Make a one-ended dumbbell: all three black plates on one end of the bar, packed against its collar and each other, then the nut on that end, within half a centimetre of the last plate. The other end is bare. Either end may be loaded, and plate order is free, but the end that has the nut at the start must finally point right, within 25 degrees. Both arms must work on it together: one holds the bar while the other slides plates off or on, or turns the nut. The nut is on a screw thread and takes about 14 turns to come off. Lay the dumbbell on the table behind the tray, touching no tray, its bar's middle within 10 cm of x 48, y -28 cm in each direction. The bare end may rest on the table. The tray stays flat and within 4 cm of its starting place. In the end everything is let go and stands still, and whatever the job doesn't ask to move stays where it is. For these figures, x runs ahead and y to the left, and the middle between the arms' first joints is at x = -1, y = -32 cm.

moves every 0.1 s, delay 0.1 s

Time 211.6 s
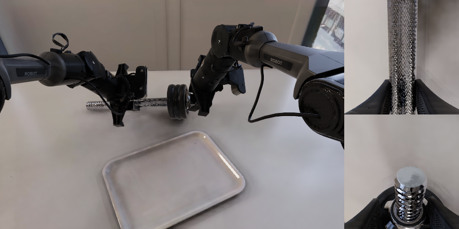C540 R512602384472588539494539408051 L474609390533579551495556417025

R496490495
R496494493
R496496492
R497498494
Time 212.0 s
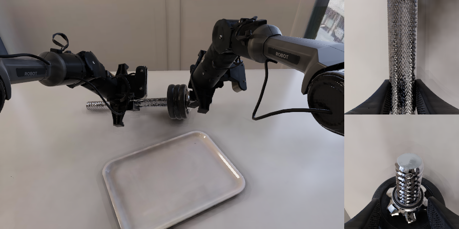C540 R511599383471587540494540409051 L474609390533579551495556417025

R497499497
R498499499
hold
hold
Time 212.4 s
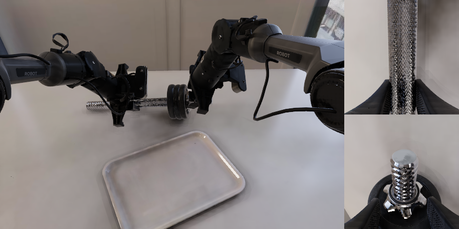C540 R511599382471587540493540409051 L474609390533579551495556417025

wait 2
R500497498501500500512 L499499501500500500516
R501494497501500500512 L499498503500500500516
R503487495503500500507 L500496504500500500522
R505481493504500500500 L500494507501499500509
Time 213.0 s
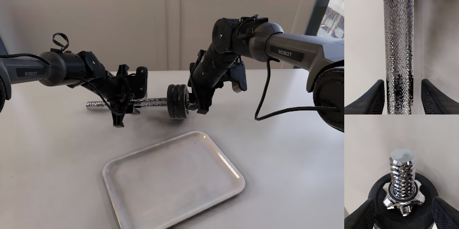C540 R511597381471586541493541409062 L474609389534580549494554416043

R508475491505499499500 L498492507
R510471490507499499500 L497491505
R514468489509498498500 L495486500
R519466488511498497500 L492479497
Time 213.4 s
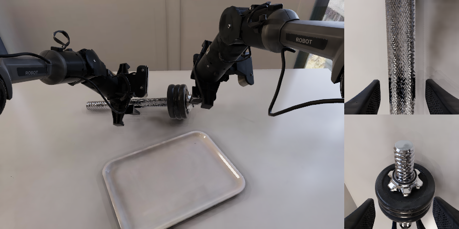C540 R513588377470584546493546412062 L474608389533580549493554416047

R519471491510498497500 L488468491
R517478494508498497500 L485462490503498499500
R512489498505499498500 L485468493503498500500
R508497500503499498500 L485472495503498500500
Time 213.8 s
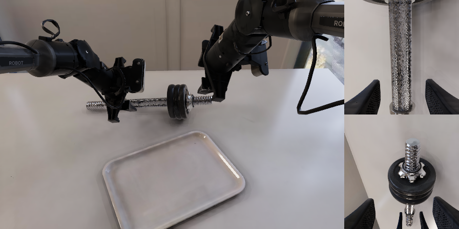C540 R517579374470579553495554416062 L473599385534580550493555416047

R506501502 L486476495
R506501503 L486478494
R505500503 L487479496
R505500503 L488481498
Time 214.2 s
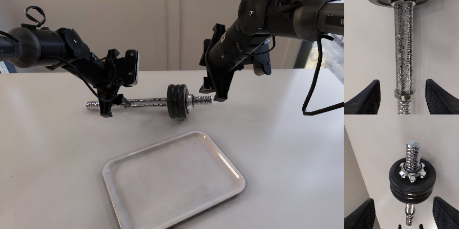C540 R517579374470579553495555416062 L470594382534580550494555416047

R504500502 L490484499
R503500502 L490486499
L490487500
L490487500
